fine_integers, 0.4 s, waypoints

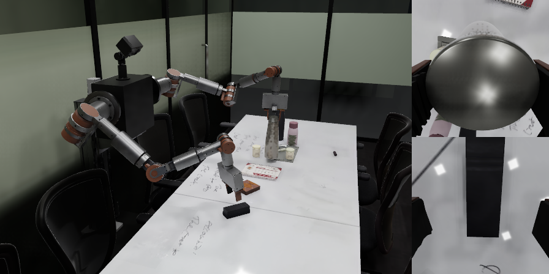R 585 -138 106, 15 15 -98, 72 -69 0, 72. L 632 535 283, -1 0 -100, -98 -20 1, 59. Camera 987 -1615 943, -32 88 -34, 94 34 0
58526,-13756,10631,-28049,-11928,-2989,7186,63188,53502,28288,24272,-19880,-82,5881

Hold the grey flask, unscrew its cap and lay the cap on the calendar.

58609,-13753,10534,-28005,-11958,-2915,7162,63188,53502,28688,24336,-19799,-169,1801
